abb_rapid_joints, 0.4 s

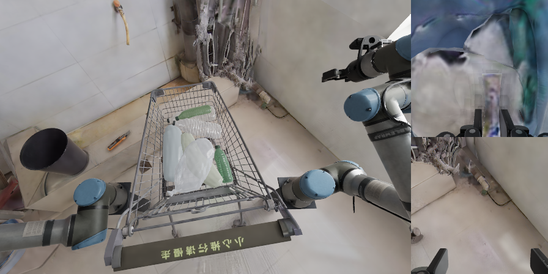R joints -74 -54 -112 -78 82 16, 372 -544 842, 49 -1 -87, -3 -100 0, 87. L joints 186 -33 78 -134 -90 -46, -209 1186 276, 0 0 -100, 61 79 0, 23. Camera -149 -21 1429, 44 0 -90, -3 -100 -2
T_ROB_R: MoveAbsJ [-73.5,-53.6,-111.9,-77.6,82.4,16.2], vmax, fine, tool0;
T_ROB_R: g_MoveTo 87.4;
T_ROB_L: MoveAbsJ [186.1,-33.1,78.0,-133.6,-90.4,-46.2], vmax, fine, tool0;
T_ROB_L: g_MoveTo 23.4;

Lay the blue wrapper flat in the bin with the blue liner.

T_ROB_L: MoveAbsJ [186.1,-32.8,77.9,-133.6,-90.4,-46.1], vmax, fine, tool0;
T_ROB_L: g_MoveTo 0.0;
